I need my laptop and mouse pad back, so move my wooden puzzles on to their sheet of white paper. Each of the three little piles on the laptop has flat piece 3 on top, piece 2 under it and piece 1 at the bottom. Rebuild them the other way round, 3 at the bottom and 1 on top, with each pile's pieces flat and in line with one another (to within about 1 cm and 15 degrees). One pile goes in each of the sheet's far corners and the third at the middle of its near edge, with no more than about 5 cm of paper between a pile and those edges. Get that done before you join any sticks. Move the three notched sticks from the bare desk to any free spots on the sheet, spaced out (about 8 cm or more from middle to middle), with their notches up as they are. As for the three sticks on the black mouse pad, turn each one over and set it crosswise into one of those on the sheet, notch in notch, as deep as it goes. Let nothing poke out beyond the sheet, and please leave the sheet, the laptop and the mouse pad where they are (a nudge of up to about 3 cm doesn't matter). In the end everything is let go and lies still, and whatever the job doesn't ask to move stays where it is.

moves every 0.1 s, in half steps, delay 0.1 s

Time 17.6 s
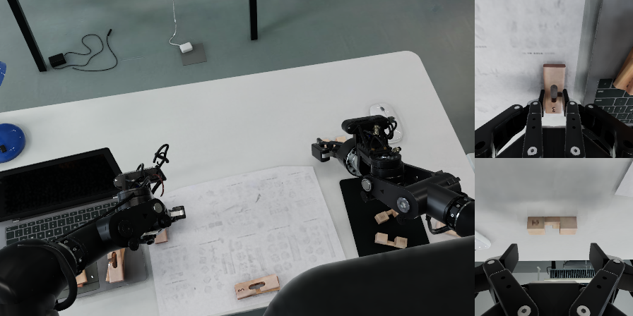C563 R559733384487570570402500482086e595650297 L455739332494597525597500523030e435634276

R493538496 L502500502500500500516
R497528495
R498514500498500498464 L496480497
R498506498498500498464 L491458494e482450509
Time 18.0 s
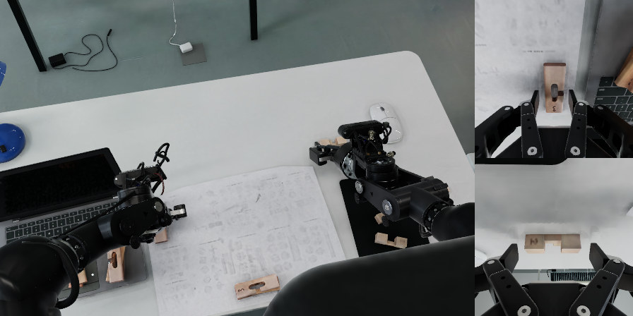C563 R559740385487571570402500482075e588653296 L456738331494597524597500523047e434630276

R498500500500498500475 L446442473502494500505e449424492
R500498502502498500486 L406434459504492501505
R504498503500500498486 L373448440502490500500
R504500501500500498486 L367464431502488502500
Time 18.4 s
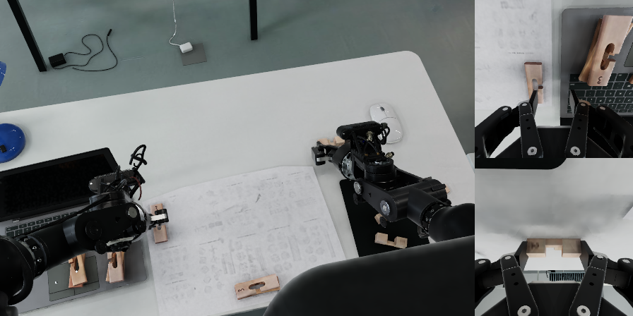C563 R558740384487570570402500481065e587653296 L445729324494597525597499525051e425620273

R500482502 L364482424500486502500e438452435
R498466500 L368494425500488500500e449462437
R469460480500482500490 L400504449502490502500
R439464459500466502490 L432516462500492502500
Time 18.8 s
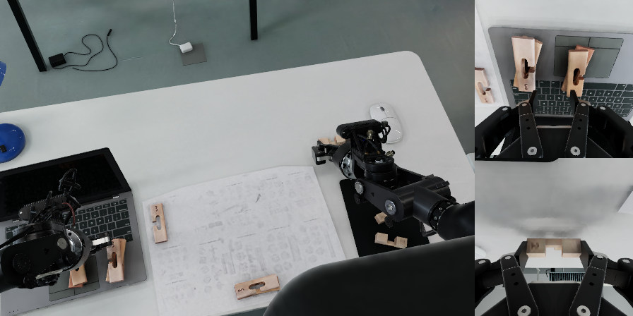C563 R557737383485571569402501479065e591652297 L420726311492597525595500532051e413612261

R412474440500458500490 L469514480
R401480433500458500490 L484506489
R392486428500460500490
R394490428500460500490
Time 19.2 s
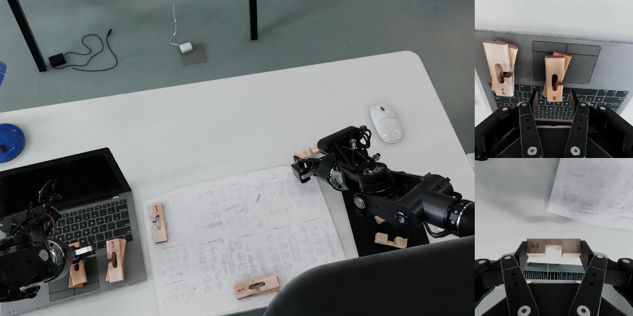C563 R539732371467571562412500453065e597648298 L414728307491597524594500534051e411612258

R391494425500460500490
R386494426500460502490
R385498424500460502490
R387502424500458500490
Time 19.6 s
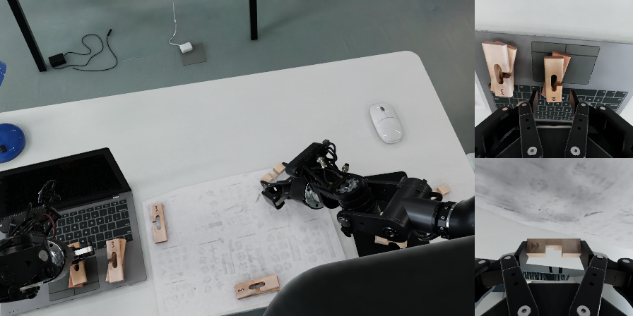C563 R517731356451571551429500430065e593647299 L414728307491597524594500534051e411612258

R387508422500456500490
R390510427500456502490
R417512447500466502490
R443512466502474500490
